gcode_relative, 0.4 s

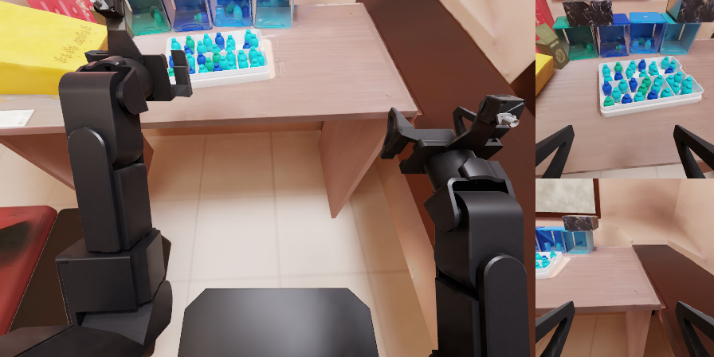R 494 -224 123, 100 -2 -4, -2 -100 2, 99. L 608 221 135, 92 -2 -38, -2 -100 1, 99. Base. Camera 221 23 400, 50 1 -87, 0 -100 -1

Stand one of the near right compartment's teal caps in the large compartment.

M100 (base) 20.5 0.0 0.0
